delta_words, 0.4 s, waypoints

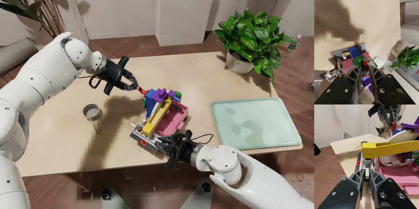R 13 696 279, -73 49 48, 55 1 84, 8. L -84 616 472, 65 75 8, 48 -50 72, 13. Camera 816, 0 85 53, 100 0 0

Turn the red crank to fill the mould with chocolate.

R left 16 away 10 tipaway 0 close 8 L right 10 away 15 tipaway 0 close 13
